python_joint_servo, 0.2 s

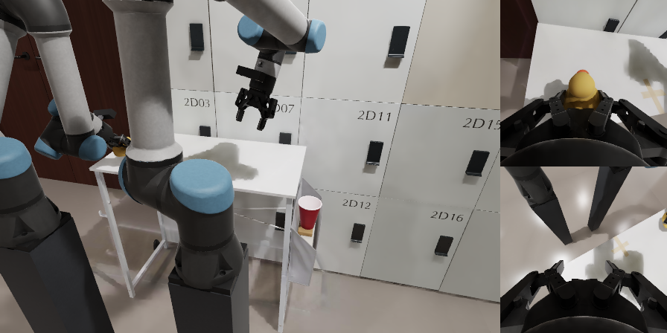R joints -201 -86 109 -91 -83 187, 423 -234 226, -31 25 -92, 50 86 6, 85. L joints -190 -59 149 -218 -98 -8, 460 270 61, 58 -24 -78, -14 -97 19, 64. Camera -460 -460 576, 85 22 -48, 24 -97 -1
right.servo_j([-3.502, -1.494, 1.898, -1.580, -1.450, 3.266])
right.gripper.move(0.085)
left.servo_j([-3.312, -1.027, 2.598, -3.803, -1.704, -0.139])
left.gripper.move(0.064)

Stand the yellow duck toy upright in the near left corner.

left.servo_j([-3.338, -0.764, 2.648, -4.243, -1.444, -0.141])
left.gripper.move(0.024)
